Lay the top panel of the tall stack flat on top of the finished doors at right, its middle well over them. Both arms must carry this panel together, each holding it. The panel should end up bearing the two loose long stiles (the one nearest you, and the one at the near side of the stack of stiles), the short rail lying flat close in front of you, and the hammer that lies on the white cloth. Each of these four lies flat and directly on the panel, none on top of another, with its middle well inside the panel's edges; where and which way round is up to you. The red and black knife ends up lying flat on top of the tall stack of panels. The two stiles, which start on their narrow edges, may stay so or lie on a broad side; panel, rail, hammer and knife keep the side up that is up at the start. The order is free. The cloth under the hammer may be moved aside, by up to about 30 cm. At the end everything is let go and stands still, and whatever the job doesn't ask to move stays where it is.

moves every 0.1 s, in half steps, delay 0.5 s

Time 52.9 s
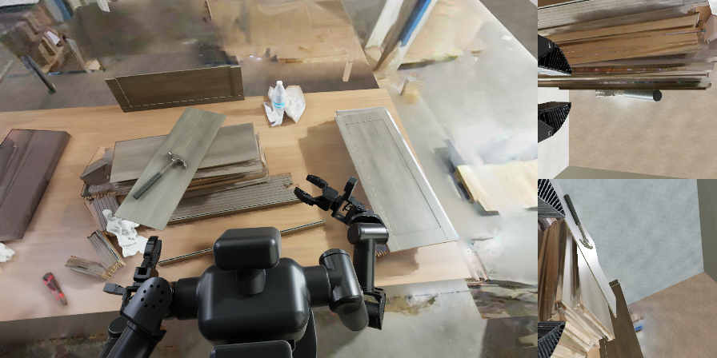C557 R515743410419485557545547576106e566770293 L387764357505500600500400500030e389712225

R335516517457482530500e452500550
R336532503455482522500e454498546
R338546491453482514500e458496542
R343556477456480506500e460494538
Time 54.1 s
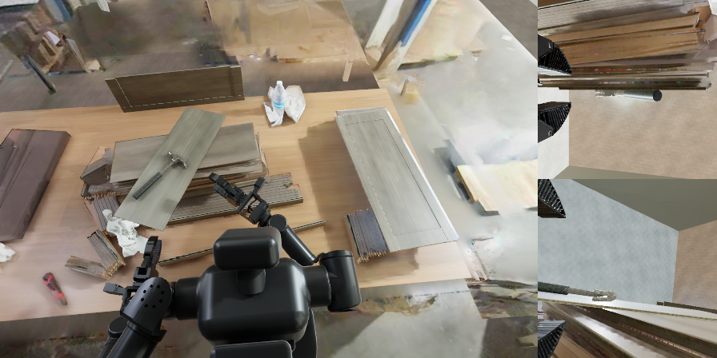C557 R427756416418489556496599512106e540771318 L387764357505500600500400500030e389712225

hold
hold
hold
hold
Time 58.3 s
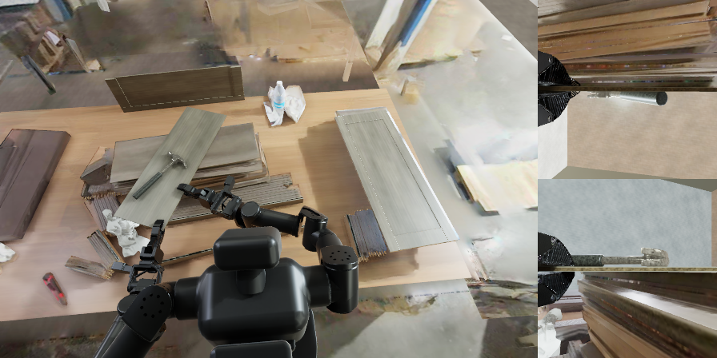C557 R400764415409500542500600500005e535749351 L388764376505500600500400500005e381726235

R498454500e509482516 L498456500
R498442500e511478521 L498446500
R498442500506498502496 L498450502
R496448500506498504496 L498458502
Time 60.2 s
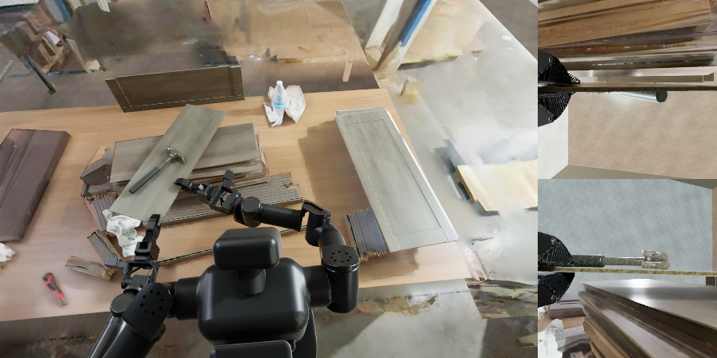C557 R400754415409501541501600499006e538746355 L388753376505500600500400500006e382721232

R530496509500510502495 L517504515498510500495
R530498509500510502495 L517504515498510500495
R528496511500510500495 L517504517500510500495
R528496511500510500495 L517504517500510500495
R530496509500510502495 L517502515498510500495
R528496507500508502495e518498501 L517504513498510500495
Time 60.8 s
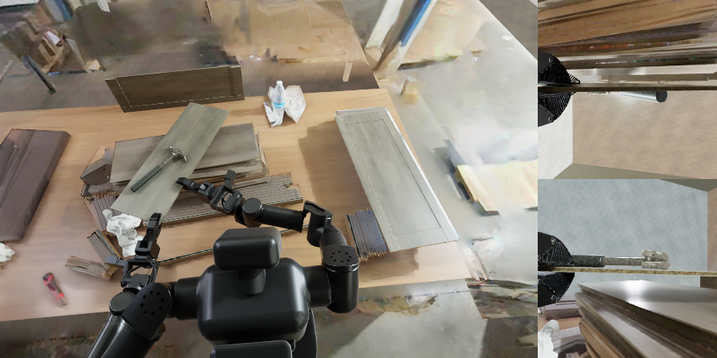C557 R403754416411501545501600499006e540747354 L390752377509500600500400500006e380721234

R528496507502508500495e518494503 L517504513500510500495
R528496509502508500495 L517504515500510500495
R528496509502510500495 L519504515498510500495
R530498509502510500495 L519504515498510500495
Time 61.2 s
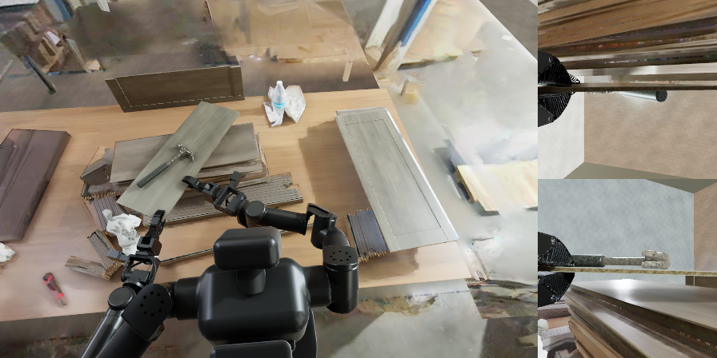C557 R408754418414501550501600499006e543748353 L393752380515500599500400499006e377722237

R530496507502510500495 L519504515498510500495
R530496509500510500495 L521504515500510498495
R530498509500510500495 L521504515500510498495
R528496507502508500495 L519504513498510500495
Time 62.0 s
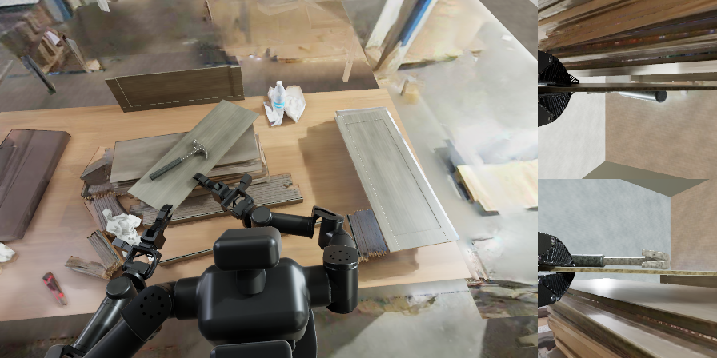C557 R420754421421501561501600499006e550750351 L400753386528499596500400499006e370722246

R530498507502510502495 L521504513498510500495
R530496507502510500495e514498499 L521504513500510500495
R532494507502510500495e514496501 L523502515500510500495
R530494507502508500495 L521502513498510500495
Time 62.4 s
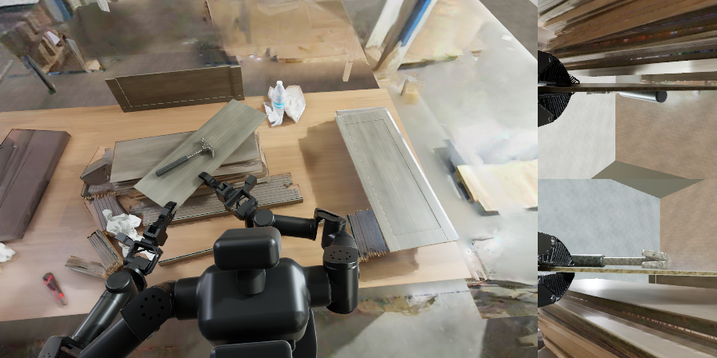C557 R426754423425501566501600499006e552751349 L403752389534500594500400499006e367722250

R528496505502508500495 L521504513498510500495
R530498505502508500495 L523506513498510500495
R532498505502510500495 L523506513498508500495
R532496503502510500495 L523504513500508500495
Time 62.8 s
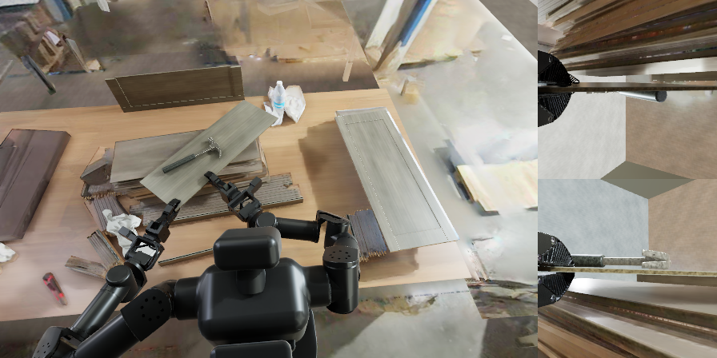C557 R432754424429501571500600499006e555751348 L407752392540500592500400499006e363722256

R532494503502510500495 L523502513500510500495
R530496505500508500495 L523504513498510500495
R530498505502508500495 L521504513498510500495
R528496503502508500495 L522504511500510500495
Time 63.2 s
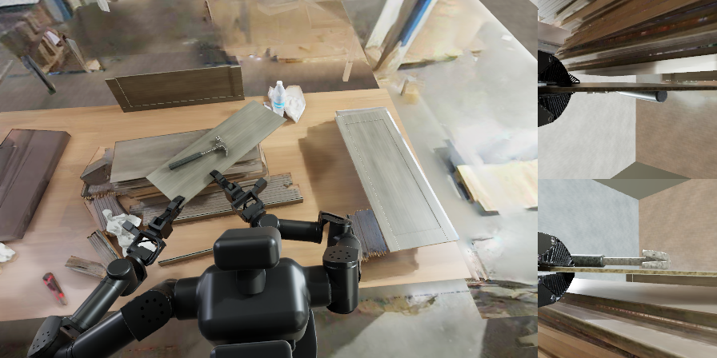C557 R438754425434501575500600499006e557751347 L411753395546500589500400500006e361721262

R530496503502508500495 L522504511500510500495
R530498503502508500495 L524504511498510500495
R532496503502510500495 L526504511498510500495
R532496503502510500495 L526504511498508500495
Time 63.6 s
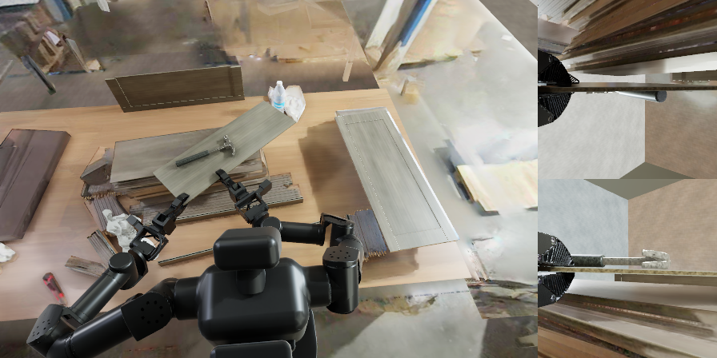C557 R444754427438501579500600499006e559752346 L415752397551500586500400500006e358719268

R532496503502510500495 L526504511498508500495
R532498501502508498495 L526504511498510500495
R532496501502508498495 L526504511500510500495
R528498501500508500495 L522504509500510502495
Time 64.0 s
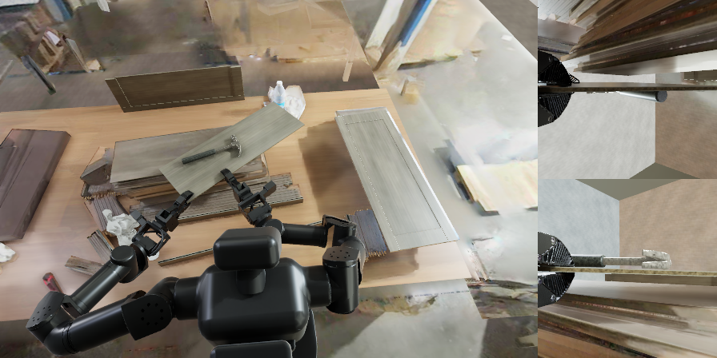C557 R449754427443501582500600499006e561753344 L419752400556500583500400499006e355716275

R528500501500508500495 L522506509498508502495
R530498501502508500495 L524506509498508500495
R532496501502508500495 L526504511498510500495
R532498499502508500495 L526506509498510502495e504480544
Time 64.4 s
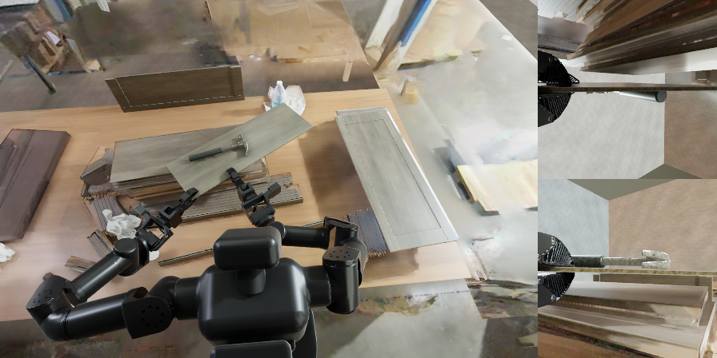C557 R455753428447501585500600499006e562753343 L423752402560499580499400500006e354711283

R532498499502508500495 L526506509500510502495e505492534
R530498499502508500495 L526504509500508500495
R532498501500508498495 L526506509498508500495
R528496501502508498495 L524506509498508500495
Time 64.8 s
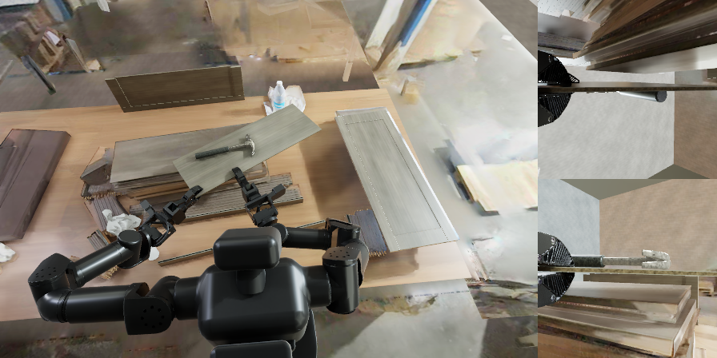C557 R461753429453501588500600499006e564754342 L428752405565499576499400500006e353703295

R528496499502508500495 L524504509498508502495
R530496497502508500495 L526504507498508502495
R532496497502508500495 L528504507498508500495
R532496499502508500495 L528504507500510500495
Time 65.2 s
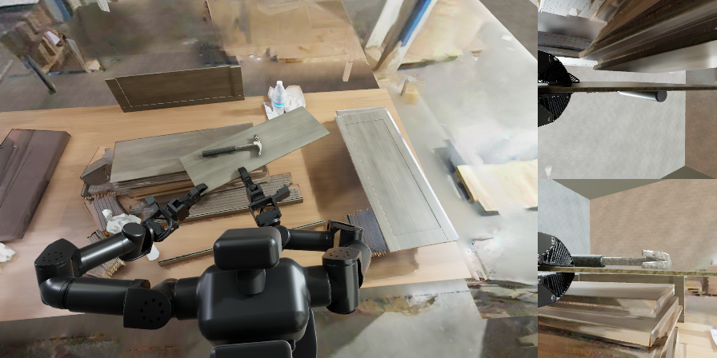C557 R467754429457501590500600499006e566754341 L433752407569499573500400499006e354700303

R530498499502508500495 L528506507500510500495
R532496497502508498495 L528504507498508500495
R532496497502508498495 L528504507498508500495e509504522
R528496497502506500495 L526504507498508502495e507506518
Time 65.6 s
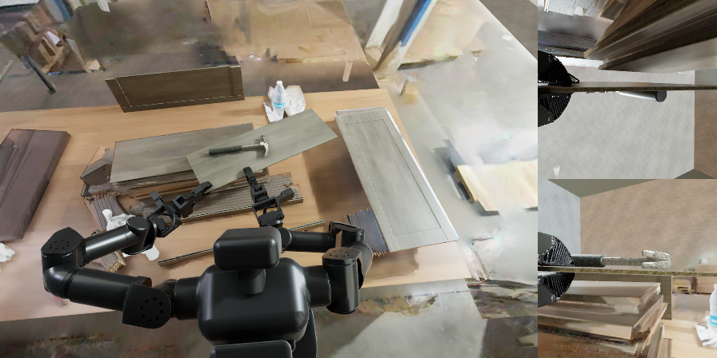C557 R473754429463501593500600499006e568754339 L438752409573500569500400500006e356697311

R528498497502506500495 L526506505498508502495
R530496497502508500495 L526504505500508500495
R532492497502508500495e507510480 L528502505500508500495
R532494497502508500495e509512478 L528504505498508500495
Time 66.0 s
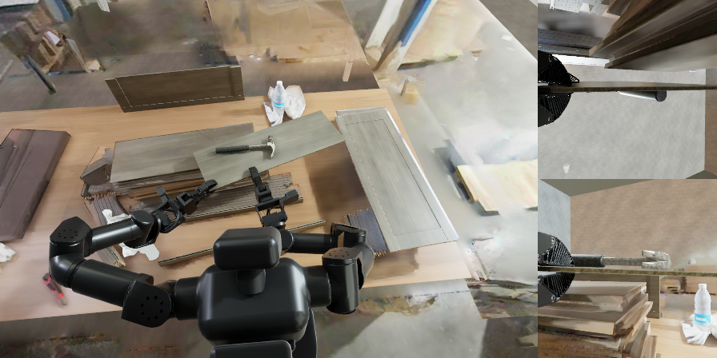C557 R479754429467501594500600499006e569754338 L442752411576499565500400499006e358695317

R532498497502508500495 L530506505498508500495
R532496495502508500495 L530504505498508500495e509510518
R532494495502506500495 L530504505498508500495e509512516
R528494497502506498495 L526502505500508500495
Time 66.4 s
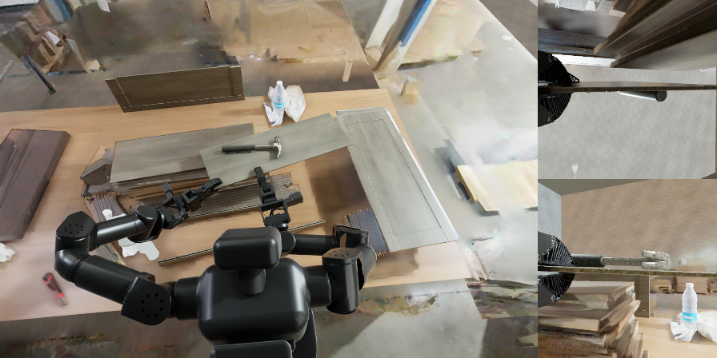C557 R484754429472501596500600499006e571754337 L447752412579499561500400499006e360696321

R528494495502506498495e507510478 L526504503500508502495
R530496495502506500495e507512474 L528504503498506502495
R532498495502506500495 L530504503498506500495
R532496493502508500495 L530504503498508500495e511514517
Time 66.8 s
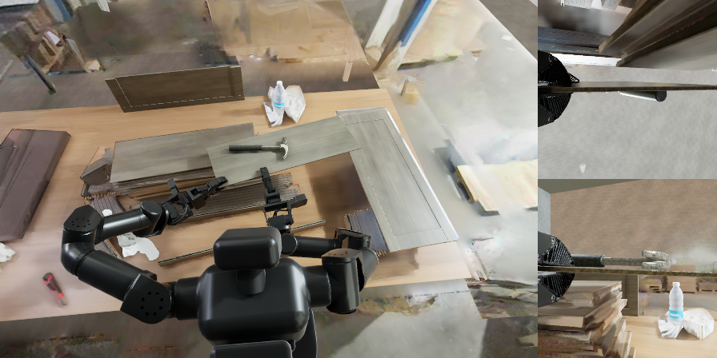C557 R491754429477501597500600498006e573756333 L453752414582500557500400500006e363696326

R532494493502508500495 L530502503500508500495e509516514
R530496493502506500495 L530504503500508500495
R530496493502506498495e509510470 L530506501498508500495
R528494495502506498495e505514468 L526502501498506500495
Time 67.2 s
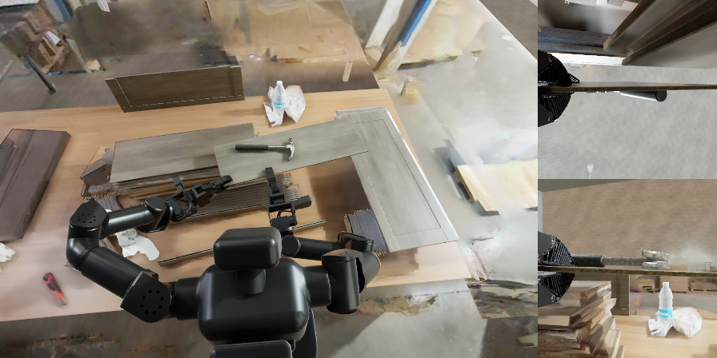C557 R497754428481502598500600498006e575756331 L458753415585500553500400500006e365697330

R528496495502506500495 L526504501498506502495
R530498493502506500495 L528506501498506502495
R532496491502506500495 L532504501500508500495e509518512
R532494491502506498495 L532502499500506500495e510520510
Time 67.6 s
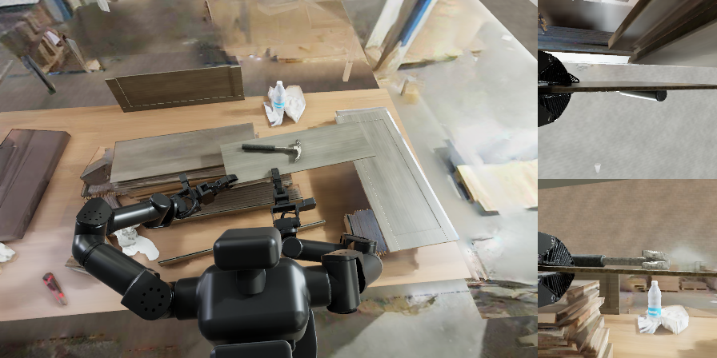C557 R503754427486502599500600498006e576757328 L464752416587499549500400500006e367699333

R530494491502506498495e507508472 L530502499498506500495
R532494493502506500495e505510468 L530502501498506500495
R532498493502506500495 L530504501500508500495
R528498491502506500495 L528504499500506500495
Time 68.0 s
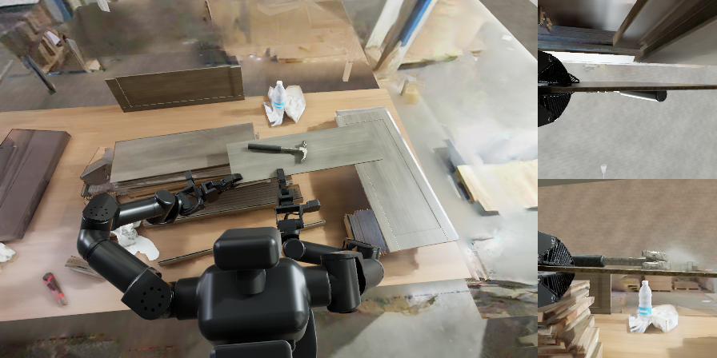C557 R509754426490502599499600498006e578758324 L469753417589500545500400500006e370699337

R528496491502506498495 L528504497498506500495e510516508
R530494491502506498495 L530504497498506500495e508520506
R532494491e509504470 L530502497500506500495
R532494489502506500495e508506464 L532502497500506500495
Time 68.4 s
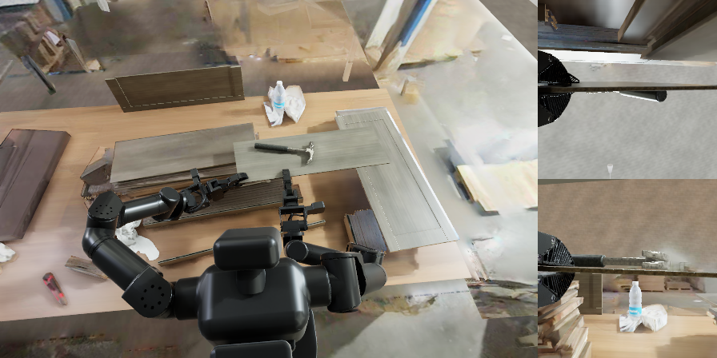C557 R514754425494502600500600498006e580759320 L475752417591500542500400500006e372701339

R533496487502506500495 L532504497498506502495
R530496489502506500495 L530504497498506502495
R530494489502506498495 L530504497500506500495
R528494491 L528504497e512518509
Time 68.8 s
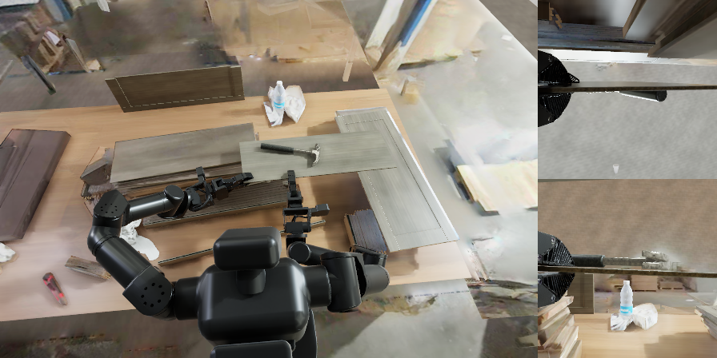C557 R520754424497502600500600498006e582758317 L480753417592499539500400500006e375703342

R528494491502504498495e507502470 L528504497498506500495e510520506
R529496489e505504466 L528504495498506500495
R531496487502506500495 L530502495
R531496487502506500495 L530504495500504502495
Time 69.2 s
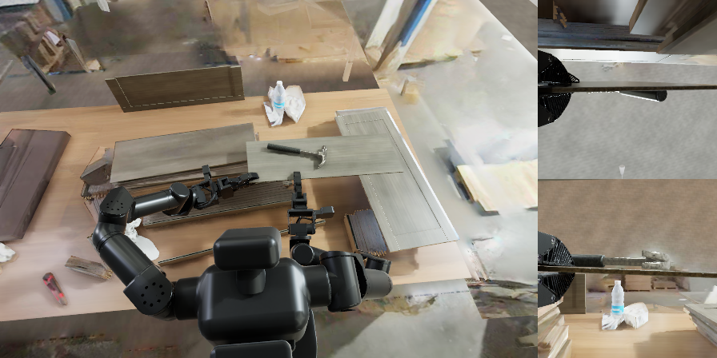C557 R526754422501502600499600498006e583759312 L486752417594500535500400499006e378704344

R531496487 L530504495500506502495
R531494487502504498495 L532502495498506500495
R531494487502506498495e509498474 L530504493498506500495e512520507
R527494489e505500472 L526504495e510522504
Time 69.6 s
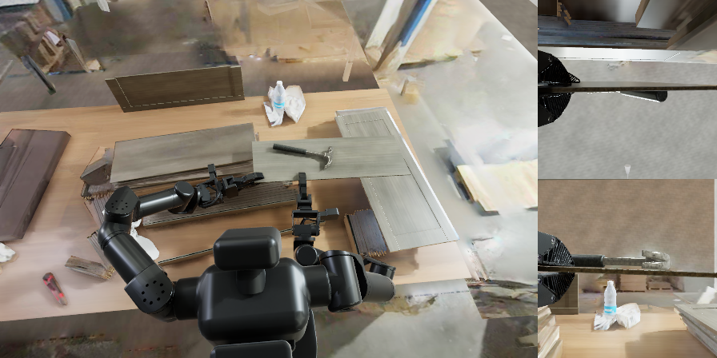C557 R531754420504501600499600499006e585758308 L491753416595499532500400500006e380707346

R529496489502504498495 L528504493498504500495
R531496487 L530504491
R531494485502504498495 L530502491500504500495
R531494485500504498495e509494474 L530502491500506500495
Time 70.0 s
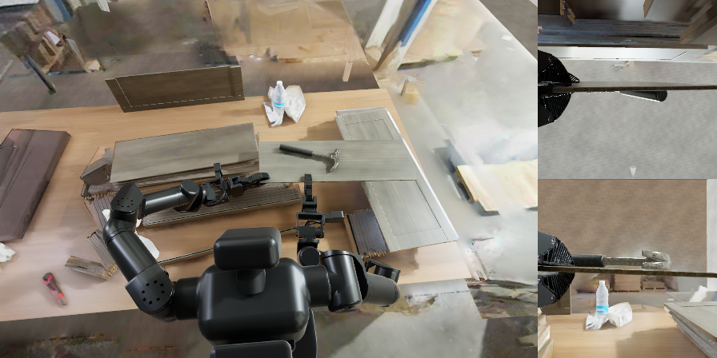C557 R537754419507501600499600499006e588757306 L496752416596500530500400499006e383707348

R531494487502504498495e507496472 L530502493
R531494487502504498495 L530502491498504500495e512520505
R531496485502504498495 L530504491498504502495e512522503
R527496487502504498495 L528504493
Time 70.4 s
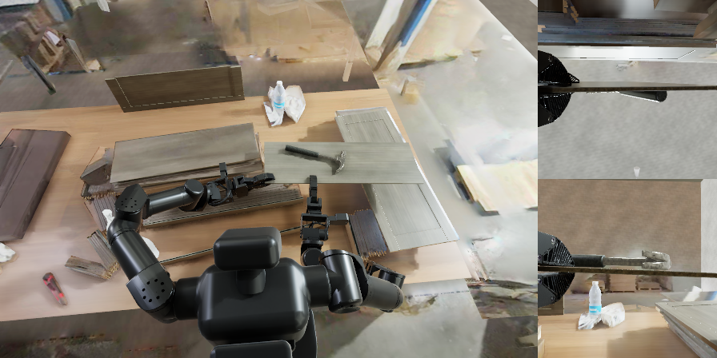C557 R542754417509501600499600499006e590756301 L501753415596500527500400500006e385710350

R527498487502504498495 L526506491500504500495
R527502487e505494472 L526510491498504500495
R529502485500504500495e505494466 L529512489498504500495
R529502485 L529510489498504500495
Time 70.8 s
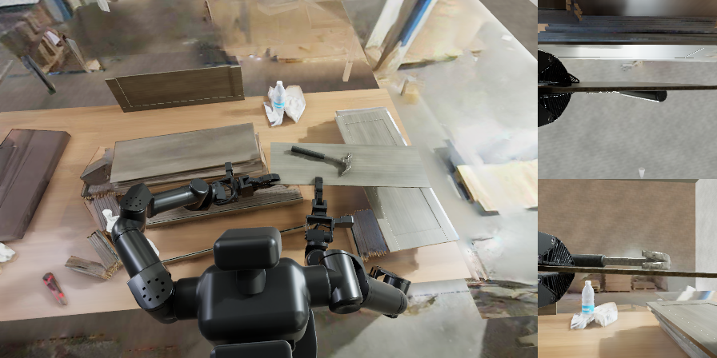C557 R548754414512501599499600499006e592754297 L508753413597500525500400500006e389712351

R529504485502504498495 L529512489500504500495
R529502485 L529512489e518522503
R529504485502504498495 L529512489500504500495e516524503
R525502487e505492476 L524510491
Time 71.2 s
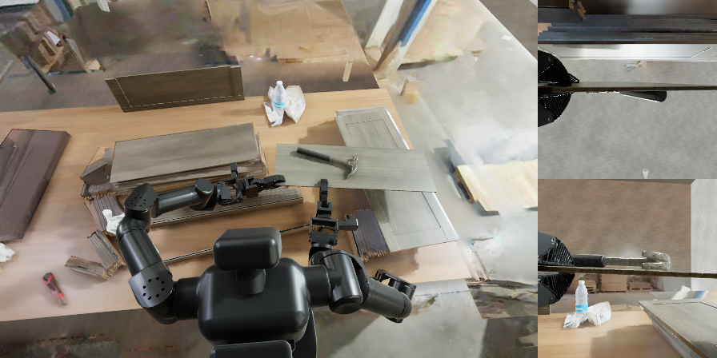C557 R552755412514501599499600499006e594752293 L512753412597500523500400500006e391714352

R523504487 L524512491498504502495
R525508487500504498495 L524514491
R525510485 L525518489
R525510485 L525520489498502500495
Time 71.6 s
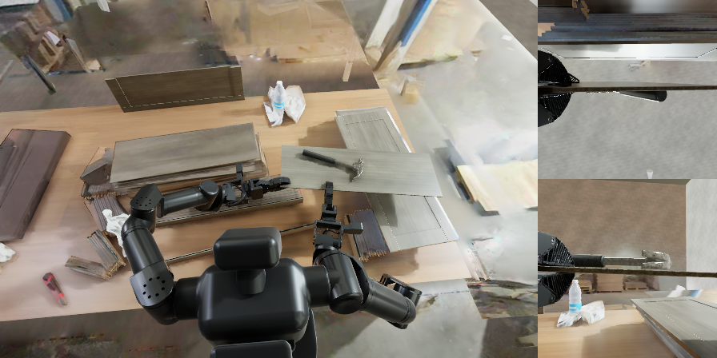C557 R558757409517501599499600499006e596750288 L518755410598500520500400499006e395716354

R527510485 L527520487498504500495
R525510487502502498495 L525518489
R525510487e501492476 L525518489e518522501
R523510487500504498495 L523518489500504500495e516522499
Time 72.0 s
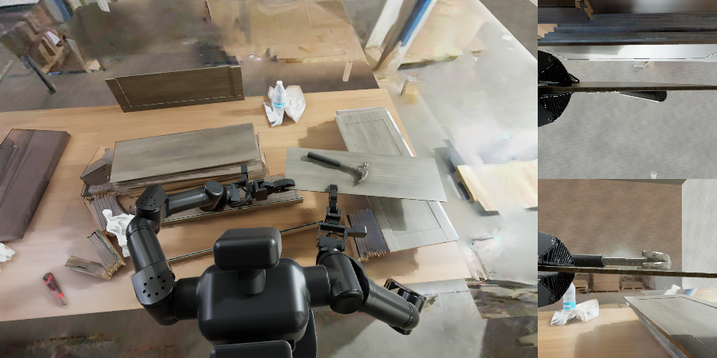C557 R562758407518501598499600499006e597748285 L522757409598500519500400499006e398718355

R525510485 L525518487
R525508485 L525518487
R527510485 L525518487
R525510487502502496495 L525520487498502502495
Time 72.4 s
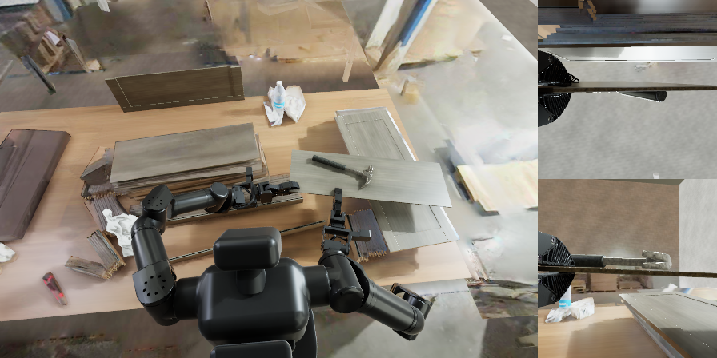C557 R567761405520501598499600499006e598745280 L527760407599500517500400500006e402721355

R525512485 L525520487
R525512485 L525520487500504500495
R525512485500502498495 L525520485
R523510487 L523518487
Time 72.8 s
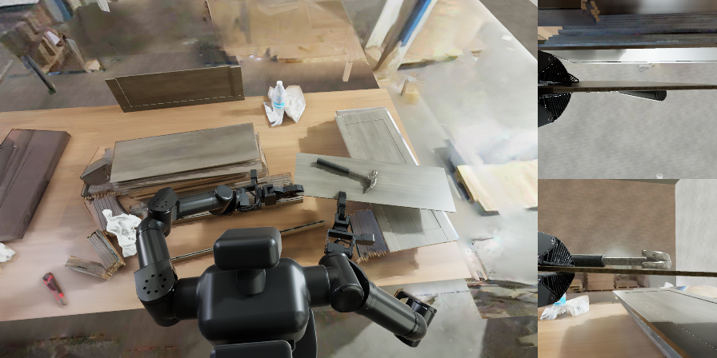C557 R572764402521501598498600499006e598743276 L531763405599499516500400499006e405724356

R525512485 L523520485
R525512485500502498495 L525520485498502502495
R525512483 L525520485
R525512483500502496495 L525520485
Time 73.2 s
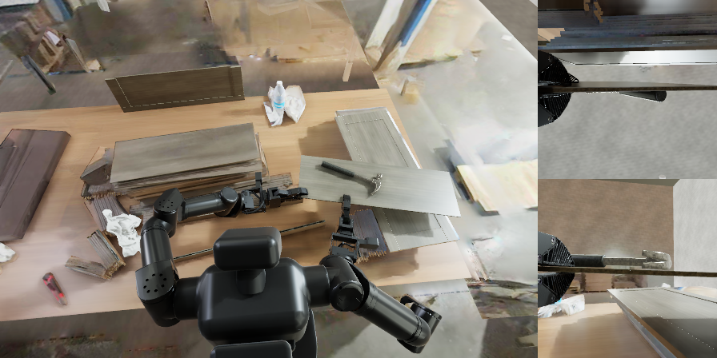C557 R576766400522501597499600500006e599741272 L535765403599499514499400499006e408726356

R525512483 L525520483500502502495
R525512485500502498495 L525520485
R525512485 L525520485500504500495e520524493
R523512485 L523520485e518524491
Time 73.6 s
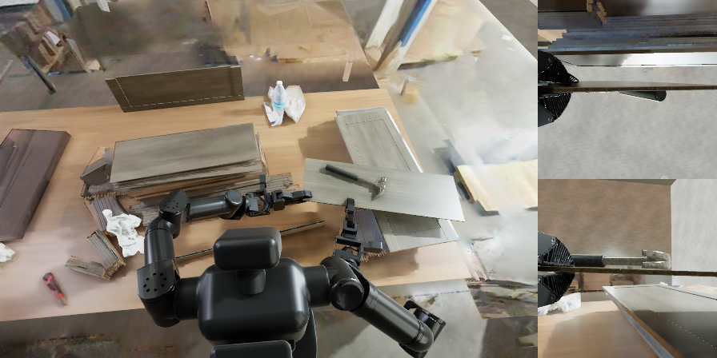C557 R581770397523501597498600499006e599738268 L540768401599500513500400500006e412728356

R523510485500502496495 L521518483
R525510483 L523518483
R527512483 L525518481
R527514483 L525520481
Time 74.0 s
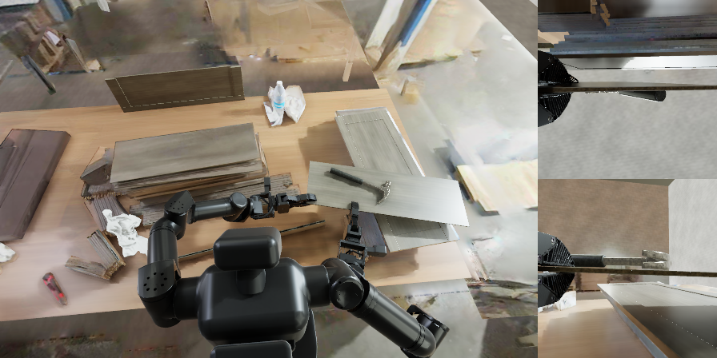C557 R585772394525501597498600499006e599736265 L545771399599500512500400499006e416730356

R525514483500502498495 L525520481498502502495
R527512483 L525520481
R527512483 L525520481
R525512483 L523518481500504502495e519522489
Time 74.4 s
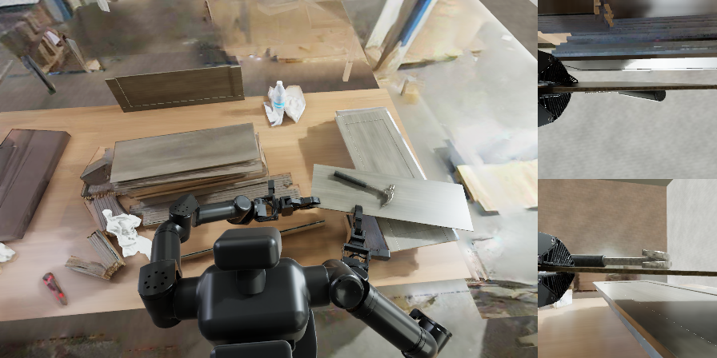C557 R589775391525501597499600500006e598734262 L549774396599499512499400499006e419733355

R517516487 L515522485e517524487
R510518492 L508524490
R508520494 L506526492
R508518496 L506526494
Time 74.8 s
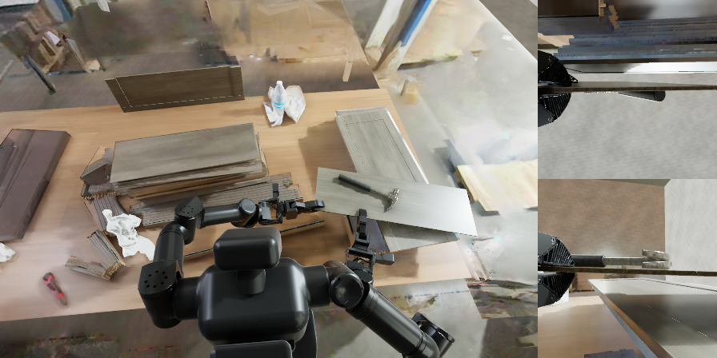C557 R593777388526501597498600500006e598733260 L553776394599499511500400500006e422735354

R506518496 L506524494
R504510496 L504516494
R502510498 L502516496
R502510498 L502518496
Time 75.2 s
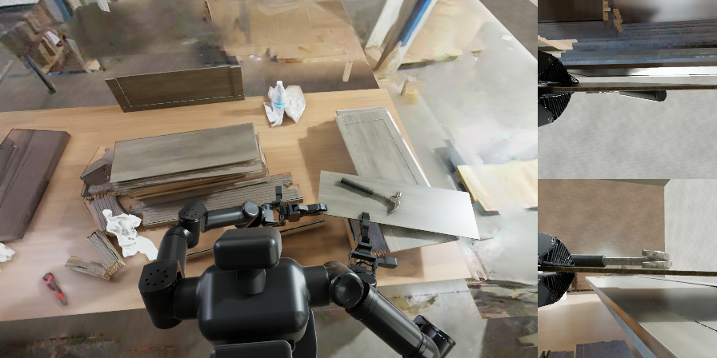C557 R596781386526501597499600500006e597732259 L555780392599500510500400499006e426739352

R502514498 L500520496e507518488
R502512498 L500518496e507518488
R502510500 L500516498
R502508500 L502514498
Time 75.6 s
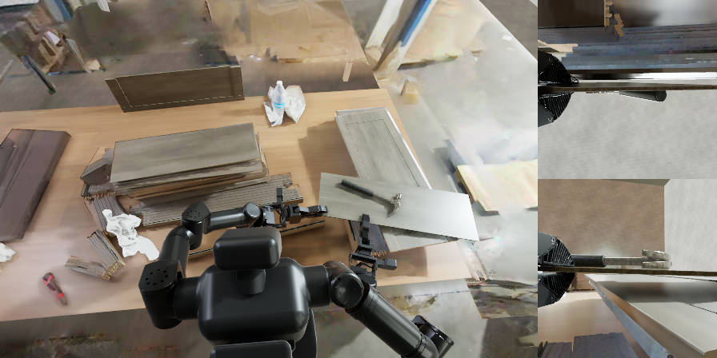C557 R596784386526501597499600500006e597734259 L556783391600500510500400499006e428740351

R502508500 L502514498
R502508498 L500514496
R502508498 L500514496
R502508498 L500512496
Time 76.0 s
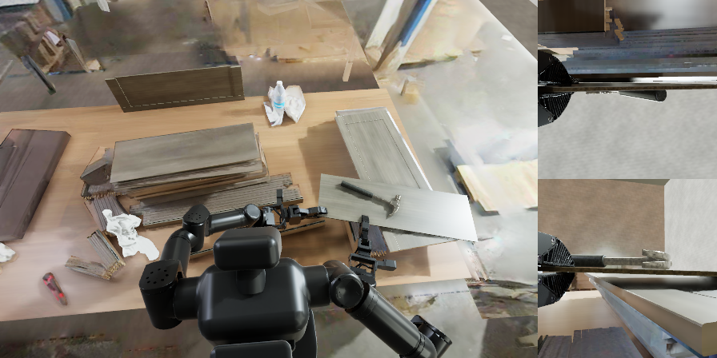C557 R596786386526501597499600499006e596735259 L556785391600500510500400499006e429742350

R502510498e492508498 L500512496
R502510496e492508498 L500512496
R502510496 L502512496e504512490
R502510496 L502510496e504514490
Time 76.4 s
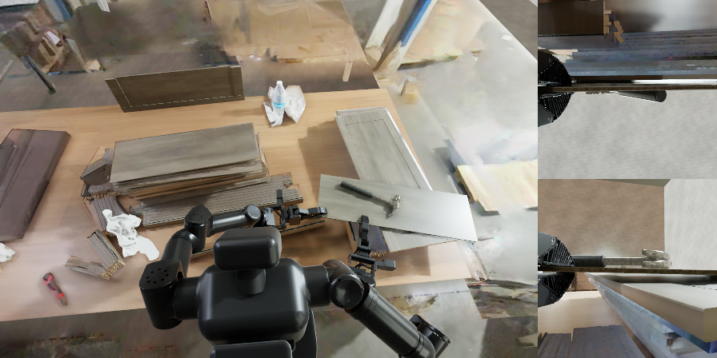C557 R596787386526500597499600500006e596736260 L556787391599500510500400499006e430743350

R502508498 L502508496
R502508498 L502506496
R502508498 L502506496
R502510496 L502508496
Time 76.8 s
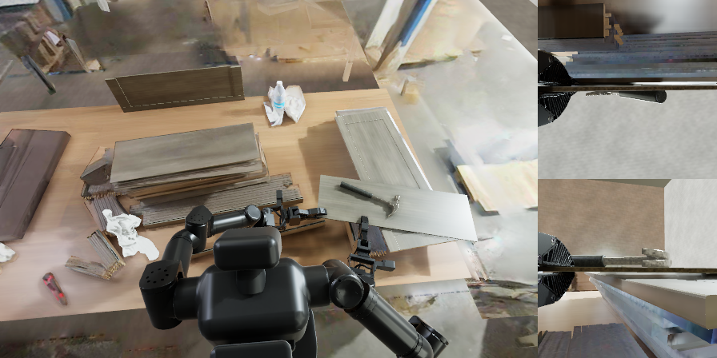C557 R596788386526500597499600500005e595737260 L556788391600500510500400499006e430744349

R502510496 L502508494
R502512496 L502510494
R502512496 L502510494
R502512496 L502508494
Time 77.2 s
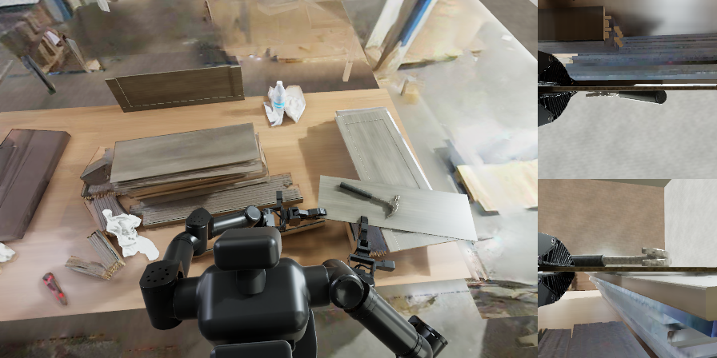C557 R596789386526500597499600500005e595737260 L556789392599500510500400499005e431745348

R502510496 L502506494
R502510496 L502504494
R502510494 L502504494
R502508494 L502504494
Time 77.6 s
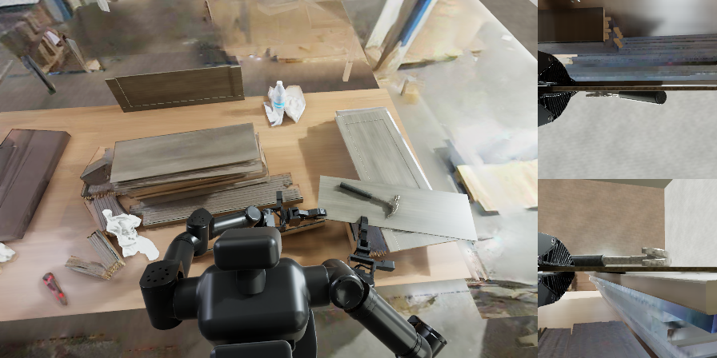C557 R596789386526499597500600501005e595738260 L556790392599500510500400499005e432745348

R502508496 L502504494
R502510496 L502504494
R502510494 L500504494
R502508496 L500504496
R502508496 L500504496
R502508496 L500504496
R502508496 L500502496
R502508496 L500502496
R502508496 L500502496
R502508496 L500502496
R502506496 L500502496
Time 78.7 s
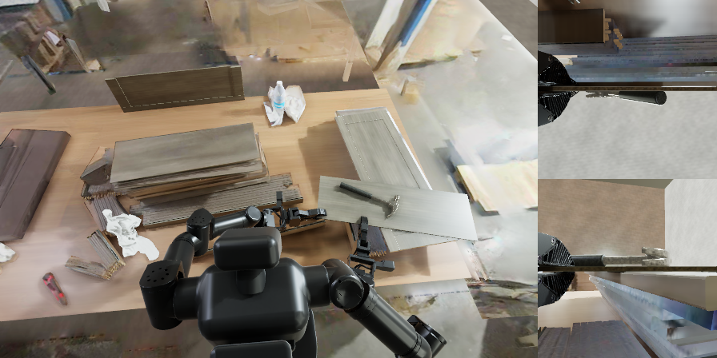C557 R596789386526499597500600501005e595738260 L556790392599500510500400499005e432745348

R500506496 L502502496
R500506496
R502504498
R502504498
R500504498
R500504498
R500504498
R500504498
R500504498
R500504498498502500526 L500500498500500500526
R500504498500502500526 L500500498500500500526
R496502500500500502522 L498500502498498500522
R496502500500498502509 L496502506498498500509
R496502500 L496502508
R496502500 L495502512
R496502500 L496500510
